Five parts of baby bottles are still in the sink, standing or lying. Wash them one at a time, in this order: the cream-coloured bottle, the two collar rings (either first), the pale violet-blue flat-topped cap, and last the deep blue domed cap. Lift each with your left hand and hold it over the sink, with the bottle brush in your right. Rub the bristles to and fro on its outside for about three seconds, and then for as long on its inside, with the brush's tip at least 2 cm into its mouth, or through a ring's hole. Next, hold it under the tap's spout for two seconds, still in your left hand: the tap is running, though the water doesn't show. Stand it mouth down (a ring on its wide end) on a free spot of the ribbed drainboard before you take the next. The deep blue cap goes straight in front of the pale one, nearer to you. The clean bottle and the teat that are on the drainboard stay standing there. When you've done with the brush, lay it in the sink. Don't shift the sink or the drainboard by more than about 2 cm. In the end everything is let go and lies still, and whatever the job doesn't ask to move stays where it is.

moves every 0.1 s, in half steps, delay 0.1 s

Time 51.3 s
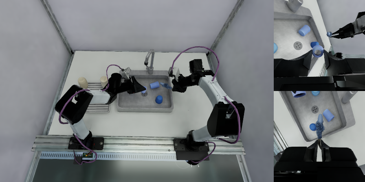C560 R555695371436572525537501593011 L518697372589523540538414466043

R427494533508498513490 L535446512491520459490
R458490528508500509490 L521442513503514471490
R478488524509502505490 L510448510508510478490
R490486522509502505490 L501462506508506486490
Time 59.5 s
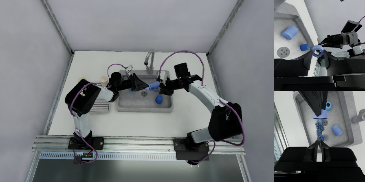C560 R539696365430568519527500596011 L522691373595508531518407467043

hold
R500500502
hold
R495500505
R491498508502498502490
R484496511
R480494514502496502490
R476494512502494502490
R472496513502492502490
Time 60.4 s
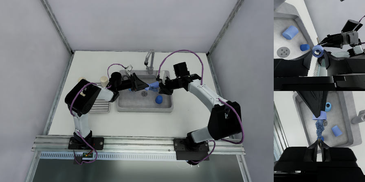C560 R538695367429568518525500597011 L522691373595508531518407467043

R479498508
R487500504
R492498503
R494498503
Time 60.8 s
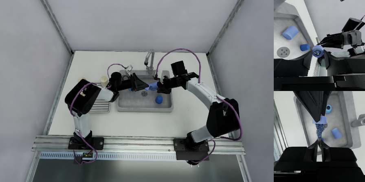C560 R536696367429568517524500597011 L522691373595508531518407467043

R494498503
R494498503
R494498503
R494498503
R496498503
R499498504
hold
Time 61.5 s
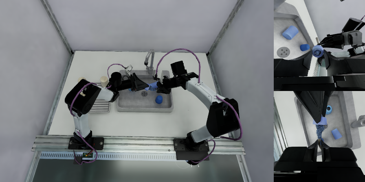C560 R535695367429568517523500597011 L522691373595508531518407467043

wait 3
R495498495
R490498490500496500490
R481496495502494500490
R474492503502492500490
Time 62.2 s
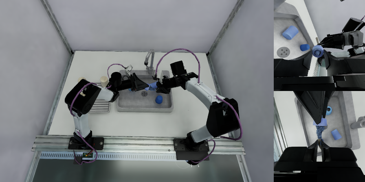C560 R534695367428568516522499598011 L522691373595508531518407467043

R485494505502496500490
R493500497
R513506483498504498490
R524510475496506499490
